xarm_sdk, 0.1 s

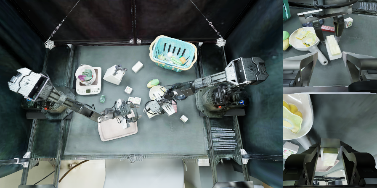R -58 -125 45, -26 39 -88, -85 -52 3, 37. L -80 -21 126, 21 -86 -46, -97 -23 -1, 45. Camera -271 -30 1015, 31 -1 -95, -1 -100 0
right.set_servo_cartesian([-58.2, -125.1, 44.8, 178.3, 27.8, -59.2])
right.set_gripper_position(481)
left.set_servo_cartesian([-80.2, -21.3, 125.6, -179.2, -62.5, -77.2])
left.set_gripper_position(593)

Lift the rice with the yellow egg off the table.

right.set_servo_cartesian([-58.3, -117.7, 64.0, 179.9, 27.5, -66.0])
right.set_gripper_position(0)
left.set_servo_cartesian([-77.2, -28.4, 122.9, -179.5, -62.6, -76.6])
left.set_gripper_position(582)
